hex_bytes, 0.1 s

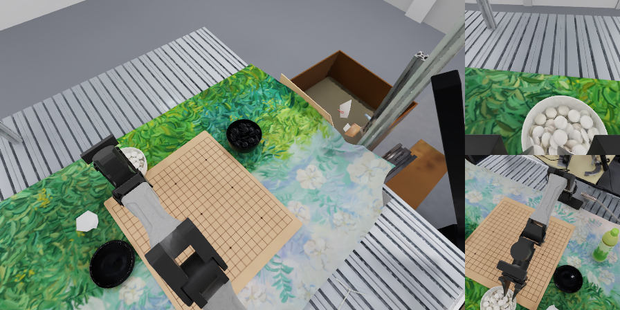R -355 725 345, -59 54 60, 71 0 70, 29. Camera 805, 0 87 49, 100 0 0

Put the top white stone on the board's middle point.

8008008008008008009E8
